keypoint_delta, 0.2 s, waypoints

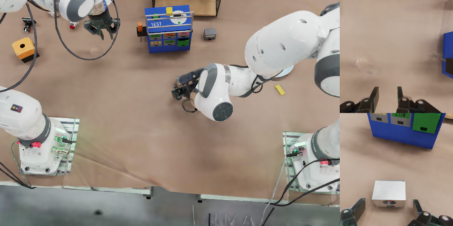R 60 1042 499, -28 72 63, 91 0 41, 77. L -252 918 655, 0 100 0, 100 0 9, 29. Camera 1061, 0 94 34, 100 0 0

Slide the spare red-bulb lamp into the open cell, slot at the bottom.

R502497500495499498503499502 L500500500504500500495500500
